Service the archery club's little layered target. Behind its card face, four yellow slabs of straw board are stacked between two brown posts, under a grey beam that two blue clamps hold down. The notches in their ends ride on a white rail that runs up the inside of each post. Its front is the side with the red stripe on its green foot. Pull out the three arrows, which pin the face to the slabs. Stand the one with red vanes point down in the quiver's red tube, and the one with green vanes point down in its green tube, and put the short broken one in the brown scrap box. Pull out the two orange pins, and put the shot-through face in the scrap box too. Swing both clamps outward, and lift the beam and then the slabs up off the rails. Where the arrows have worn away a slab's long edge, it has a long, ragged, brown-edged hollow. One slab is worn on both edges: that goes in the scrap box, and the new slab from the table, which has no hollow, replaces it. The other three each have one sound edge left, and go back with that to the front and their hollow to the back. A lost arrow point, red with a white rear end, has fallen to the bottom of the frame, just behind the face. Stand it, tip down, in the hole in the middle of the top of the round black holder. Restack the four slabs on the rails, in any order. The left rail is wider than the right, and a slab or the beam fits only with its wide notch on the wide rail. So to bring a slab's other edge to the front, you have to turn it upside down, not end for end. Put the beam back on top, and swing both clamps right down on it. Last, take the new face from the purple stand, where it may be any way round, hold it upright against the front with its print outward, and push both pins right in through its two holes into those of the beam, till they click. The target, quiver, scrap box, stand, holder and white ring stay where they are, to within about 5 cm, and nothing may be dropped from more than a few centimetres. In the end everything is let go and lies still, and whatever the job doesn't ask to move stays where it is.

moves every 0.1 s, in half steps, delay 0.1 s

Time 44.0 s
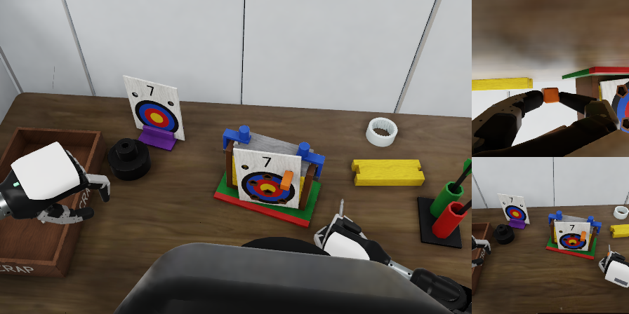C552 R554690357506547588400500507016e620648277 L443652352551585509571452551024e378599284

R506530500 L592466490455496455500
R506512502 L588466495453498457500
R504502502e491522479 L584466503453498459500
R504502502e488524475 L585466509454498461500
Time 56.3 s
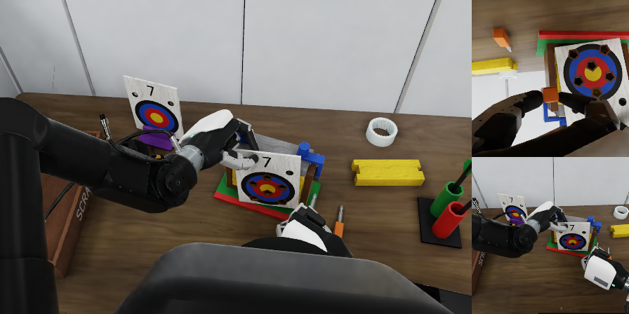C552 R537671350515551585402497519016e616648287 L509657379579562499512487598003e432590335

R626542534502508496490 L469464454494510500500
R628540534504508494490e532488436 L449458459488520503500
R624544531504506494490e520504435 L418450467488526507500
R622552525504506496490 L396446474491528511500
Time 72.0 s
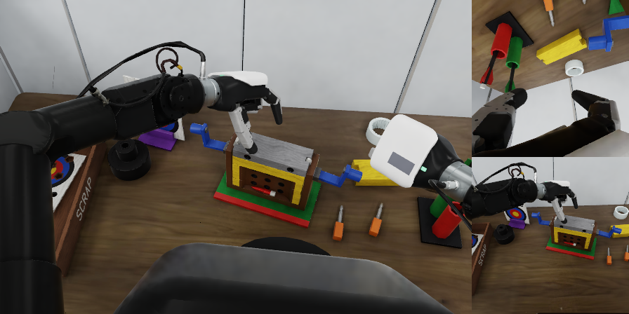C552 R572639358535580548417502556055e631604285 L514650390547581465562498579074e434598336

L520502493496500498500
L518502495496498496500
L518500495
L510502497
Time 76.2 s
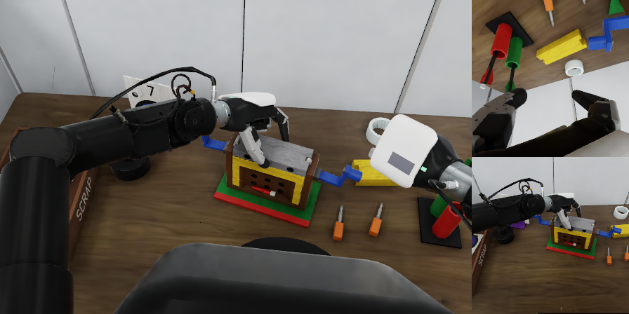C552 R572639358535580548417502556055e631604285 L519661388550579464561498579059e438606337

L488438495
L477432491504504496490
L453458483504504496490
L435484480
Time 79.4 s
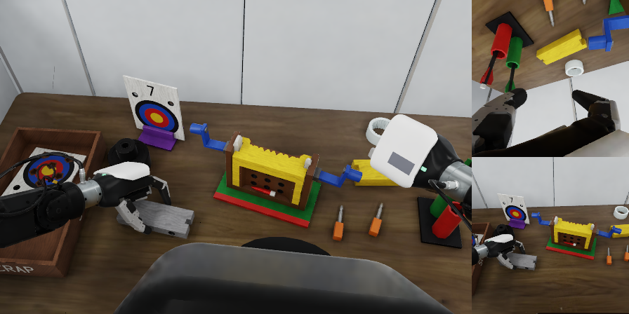C552 R572639358535580548417502556055e631604285 L458691368553579470550500587059e396618311

L502512502
L502512502
L502514502e502522494
L502508502e500520492
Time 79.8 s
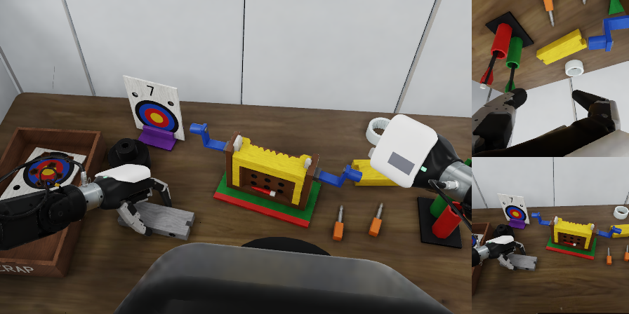C552 R572639358535580548417502556055e631604285 L458693369553579470550499587059e396620311

hold
hold
hold
hold
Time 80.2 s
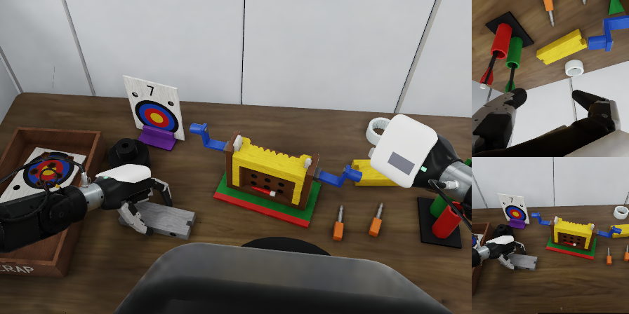C552 R572639358535580548417502556055e631604285 L459693369554579471550498587059e396622310

L502502500498500500528
L500500500498500500528
L500500500500500500517
L498498502500498500506
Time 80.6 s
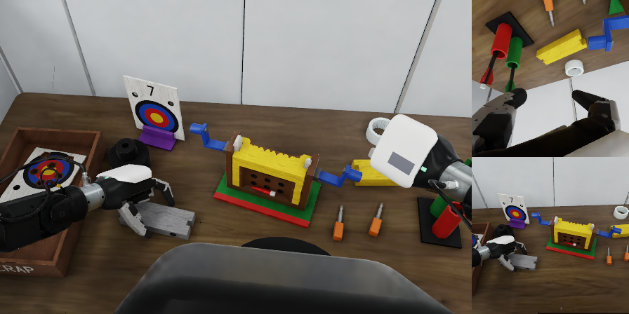C552 R572639358535580548417502556055e631604285 L459693369554579470550498586072e396623310

hold
hold
hold
hold
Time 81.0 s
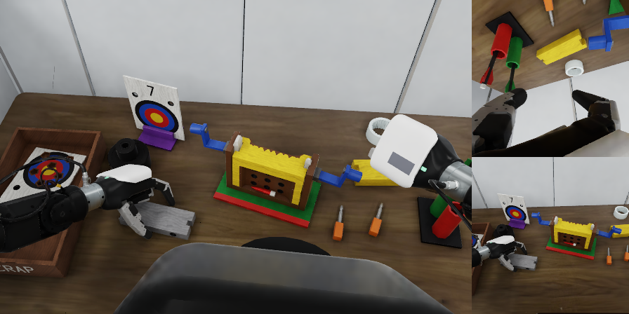C552 R572639358535580548417502556055e631604285 L459693369554579470550499587073e396622310

hold
L502460500
L504422498500502498500
L532396494497510486500
L556388495494516474500
L578398495488516473500
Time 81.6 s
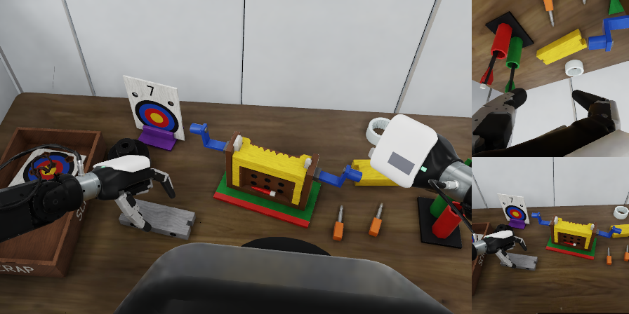C552 R572639358535580548417502556055e631604285 L462681368557575466551499586073e394616310

L590408495486512473500e519500521
L601418506487506481500e532506530
L609424509485502483500
L615434517488500493500
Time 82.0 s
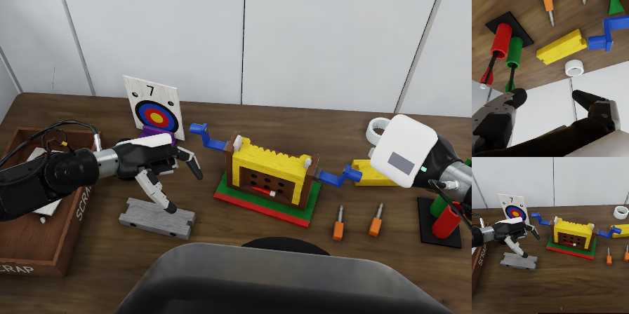C552 R572639358535580548417502556055e631604285 L478666368567561457554500584073e398614315

L620440523492500500500
L624450529501500512500
L626456534509500521500
L621470539524506531500
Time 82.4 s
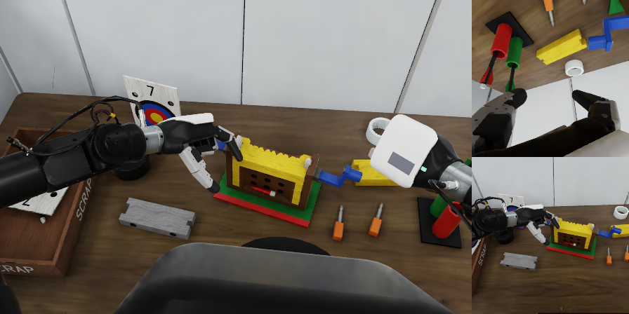C552 R572639358535580548417502556055e631604285 L498657373566561456551507586073e411610325

L613482541534512538500
L583494539538516540500e617422545
L558498535538518538500e602422530
L532504528534518538500
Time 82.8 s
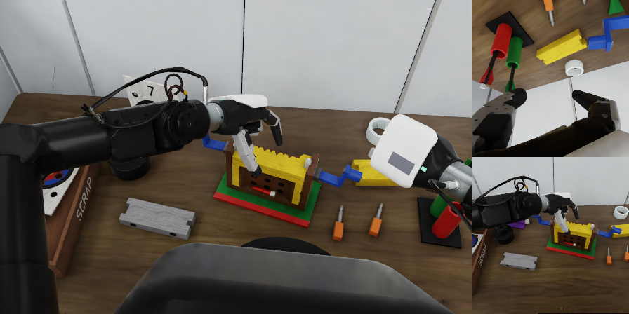C552 R572639358535580548417502556055e631604285 L516655381546582466555503583073e432601335

L518502527532514536500
L511504515528508534500
L508504507528504534500e590404493
L510498499519504521500
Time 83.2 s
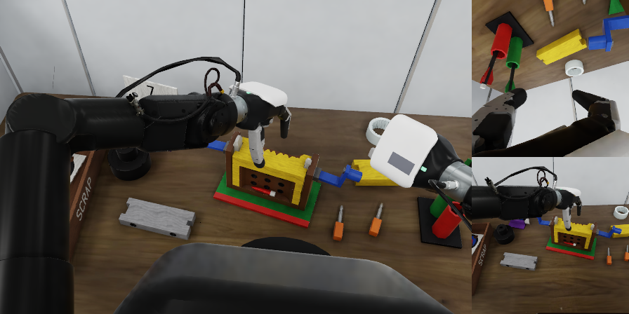C552 R572639358535580548417502556055e631604285 L517656386526595480559501581073e443592337

L506494500513506513500
L504494500
hold
hold
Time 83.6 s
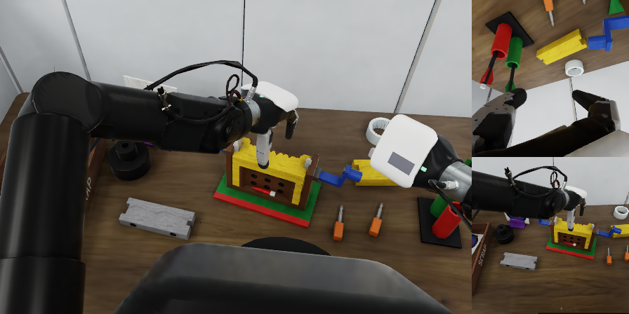C552 R572639358535580548417502556056e631604285 L519656386517598488561500579073e452582337

hold
hold
L498518500500500500490
L498532500500502500490
L496538500
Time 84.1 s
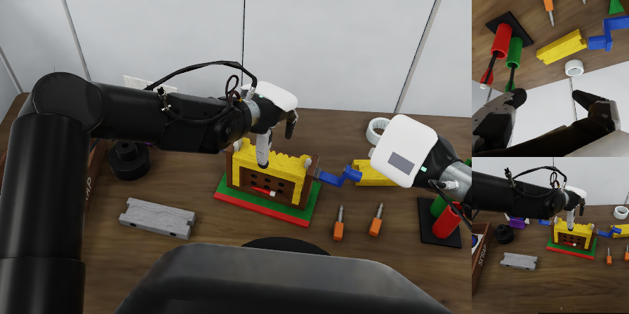C552 R572639358535580548417502556056e631604285 L519656386517598488561499579073e452583337

L496536498e520504501
L500526498e526492498
L498518502
L502512504
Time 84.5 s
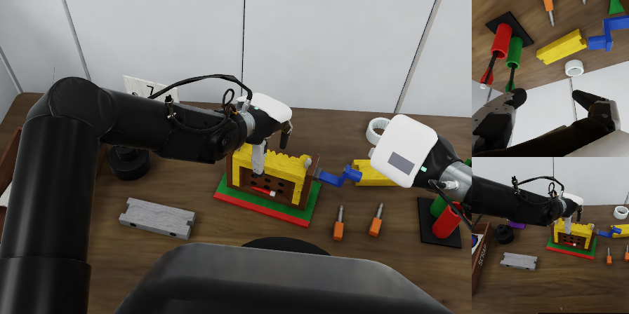C552 R572639358535580548417502556056e631604285 L517663386516598487561500579071e454584337

L504512502
L502516500e526492498
L502518498e532488496
L500514500
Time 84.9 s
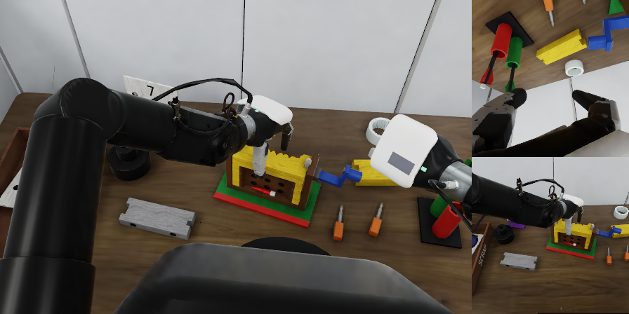C552 R572639358535580548417502556056e631604285 L518665386518598487560499580071e456585337

L502504502
hold
hold
hold
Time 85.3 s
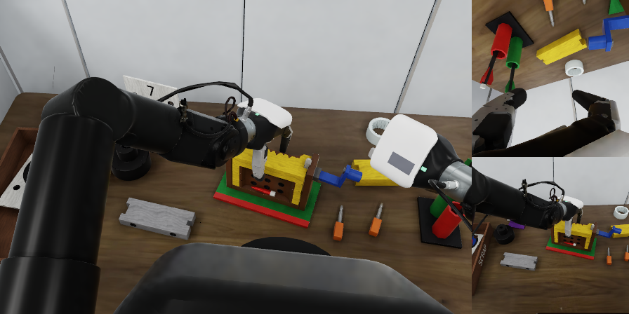C552 R572639358535580548417502556056e631604285 L518667386516598488561500579071e459584337

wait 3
L502498500500500500460
L502498500500500500460
L500500500500500500484
L500500500498500500484
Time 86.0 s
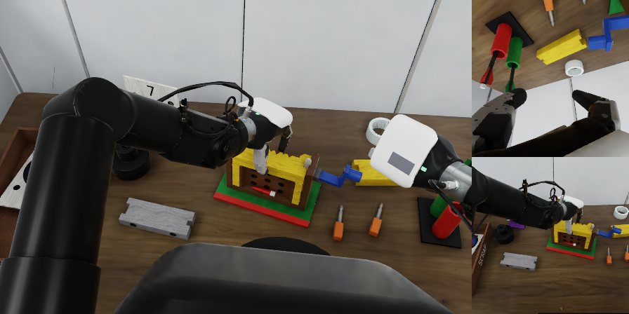C552 R572639358535580548417502556056e631604285 L518667386516598488561499579047e459584337

L500500500498500500484
hold
hold
hold
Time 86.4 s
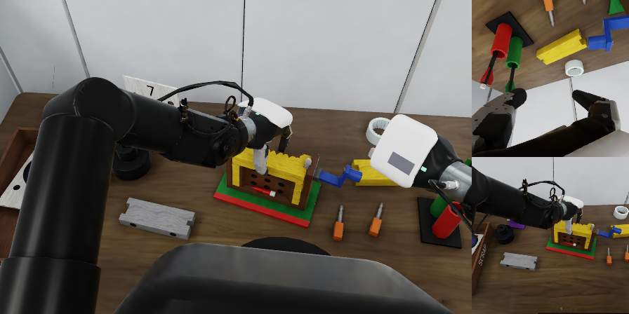C552 R572639358535580548417502556056e631604285 L518667386516598488561500579047e459583337

hold
L500474500
L500448500
L504428500
L504420500e509430477
L488430493500504494490e493432476
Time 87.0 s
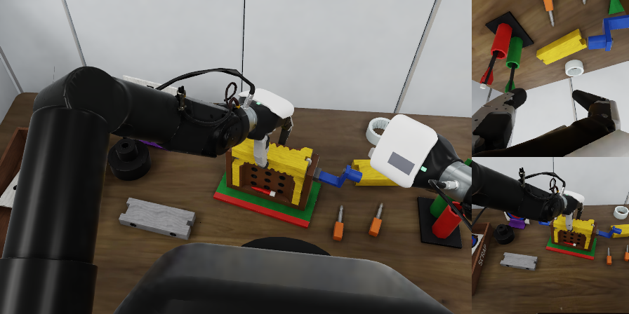C552 R572639358535580548417502556056e631604285 L518659386516598486561501579047e458578335

L469438486502506492490
L445466477497504490490
L428490474494504492490
L422504471492504493490
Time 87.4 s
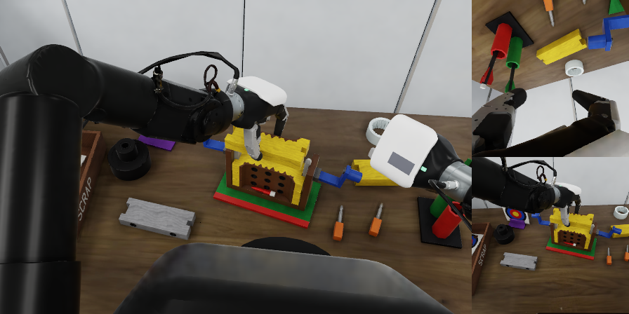C552 R572639358535580548417502556056e631604285 L512650382520597484564499577047e453569332

L449504481496502494490
L449510483498500496490
L443516477498502496490
L436522466494504494490
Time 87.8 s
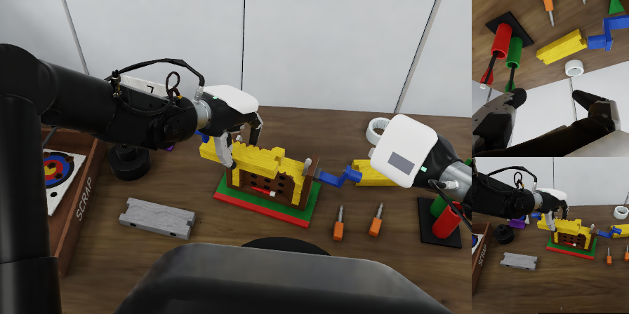C552 R572639358535580548417502556056e631604285 L502652378522595480566500575047e442568330

L447518479
L447520479
L444522473500502496490
L436526468
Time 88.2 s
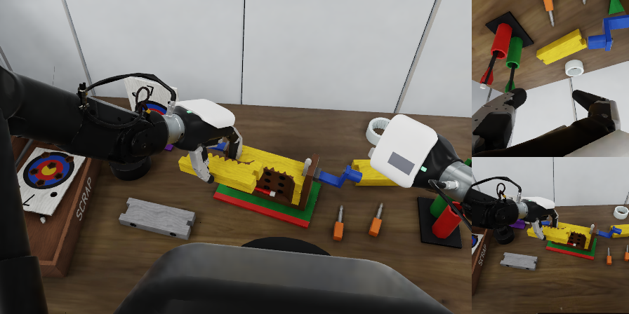C552 R572639358535580548417502556056e631604285 L492656373524595478567501574047e433569329

L449524477
L448526475
L446526471
L438530466500502498490e433526478
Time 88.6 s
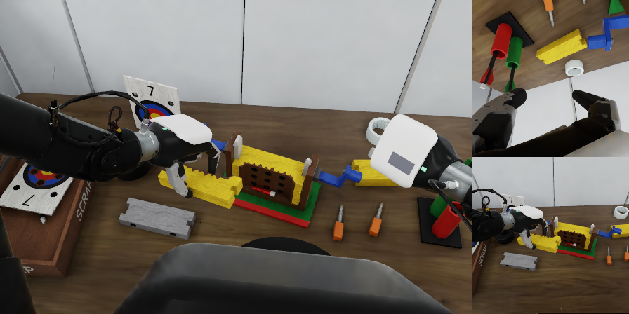C552 R572639358535580548417502556056e631604285 L482660368524594477568500574047e425571327

L450524475e443526481
L450526475500496500490
L448528471
L442532461502498500490
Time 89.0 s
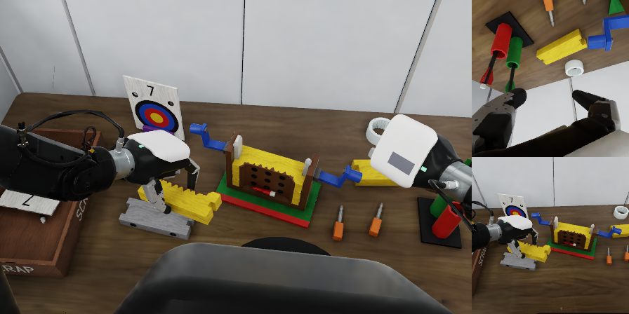C552 R572639358535580548417502556056e631604285 L472665363524595478568500573047e416575324

L452528473
L452530473502496502490e453526477
L450532469506496502490e448532473
L444536461504494502490
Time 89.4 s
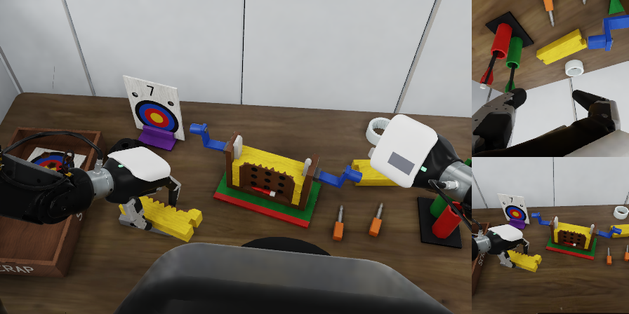C552 R572639358535580548417502556056e631604285 L463671357522596480568500573047e409578320

L456528471
L460532470502496504490
L456536471506496506490
L452542463504496506490e460536474
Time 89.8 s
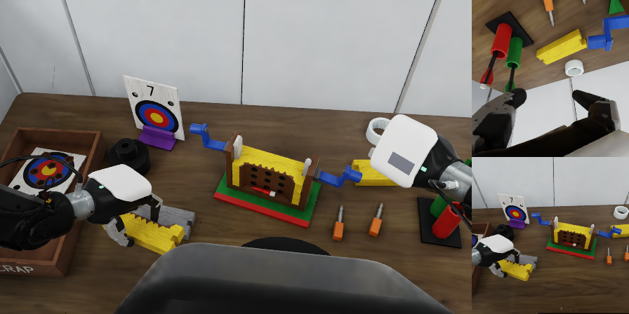C552 R572639358535580548417502556056e631604285 L454676352520597483566499575047e402583316

L460534468502496506490e464530474
L475534479
L489532489502500502490
L494532492
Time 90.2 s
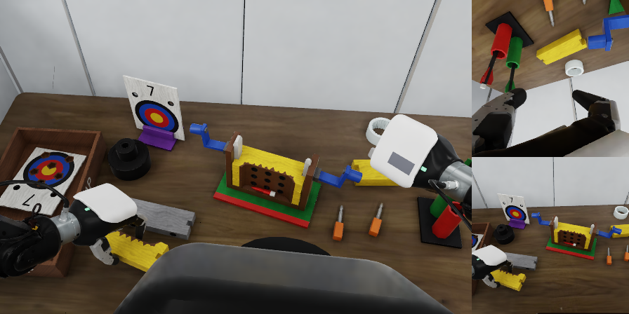C552 R572639358535580548417502556056e631604285 L447683347516597485565501576047e398587313

L494530494502500502490
L496524494
L498520496e492522496
L500516498e494520496
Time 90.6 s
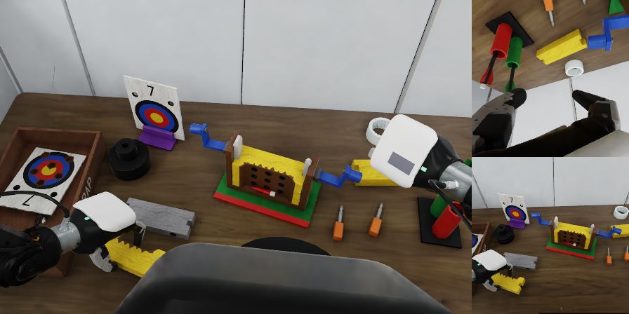C552 R572639358535580548417502556056e631604285 L446688345515598486564501577047e397592314

L500516502
L500516502
L502516502
L504510502
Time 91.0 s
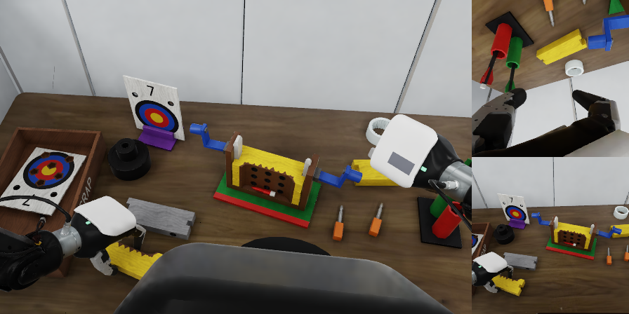C552 R572639358535580548417502556056e631604285 L445691345515598485564502577047e397595314

L504504502
hold
hold
hold
L502500502502500500527
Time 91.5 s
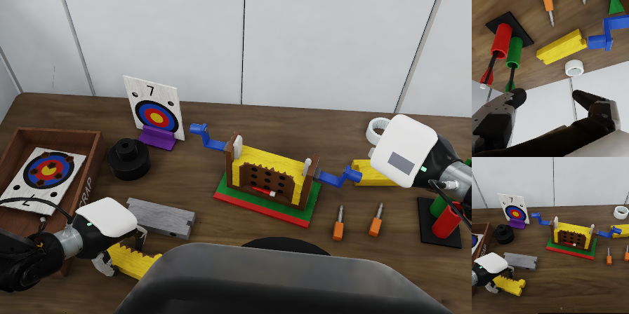C552 R572639358535580548417502556056e631604285 L446692345515598486564501577047e397596314

L500500500502500500527
L500500500500500500516
L500500498500500500506
hold
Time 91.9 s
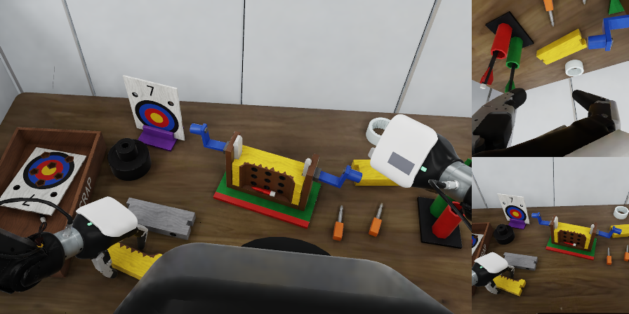C552 R572639358535580548417502556056e631604285 L446692346515598487564500577060e397596314

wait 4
L502462502
L504426504
L526420524500502496500
L545436541500502492500
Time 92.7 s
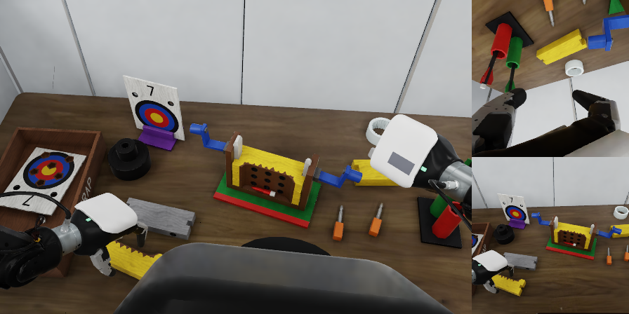C552 R572639358535580548417502556056e631604285 L447685345515598485565501576060e397591313

L557452547500506492500
L542470532502504494500
L544476533502504496500
L552476537498504496500
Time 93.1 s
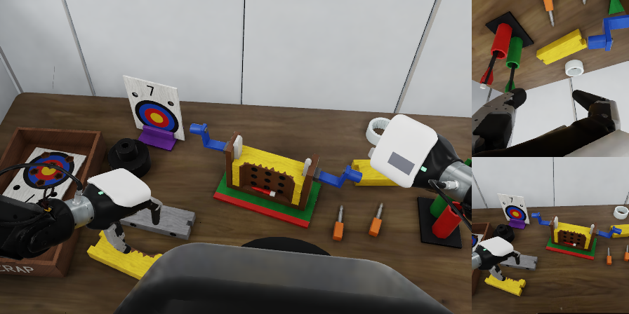C552 R572639358535580548417502556056e631604285 L455677352520597485566498575060e400586315

L563474542498506496500
L550476533502506496500
L548478531502504496500
L554480533498502496500
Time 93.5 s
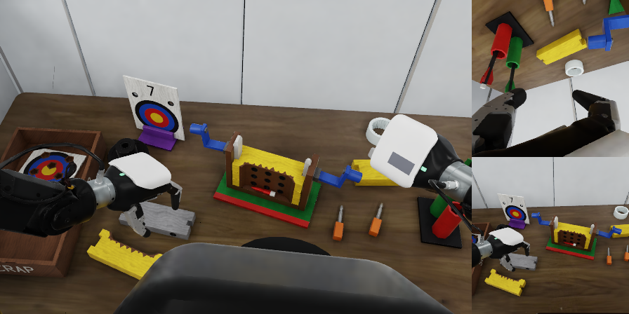C552 R572639358535580548417502556056e631604285 L464674358521596484568497573060e405585319

L565476542500504494500
L552478531502506494500
L550480529
L556480531498502496500
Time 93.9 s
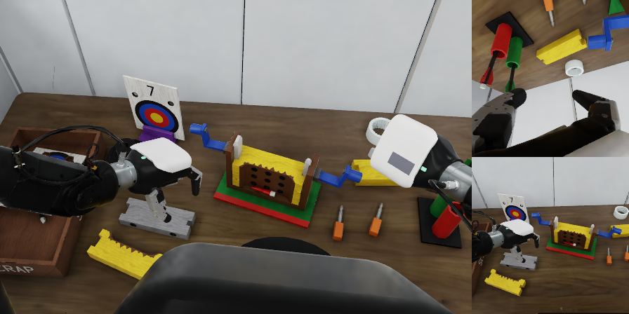C552 R572639358535580548417502556056e631604285 L474670364524595483569495572060e412584324

L567476540
L552478529
L552480529500504496500
L558480533498502494500
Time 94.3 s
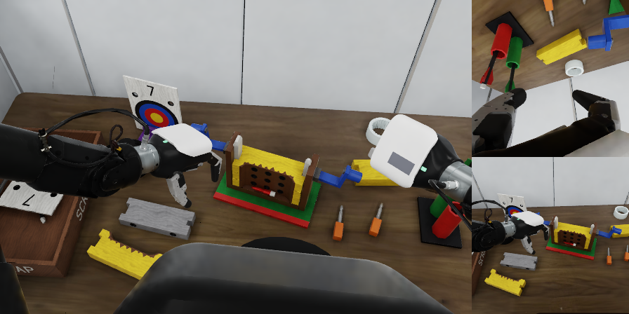C552 R572639358535580548417502556056e631604285 L483667370526595482570495571060e418584328

L565476542
L552480527
L554482525500500496500
L562482528498498494500
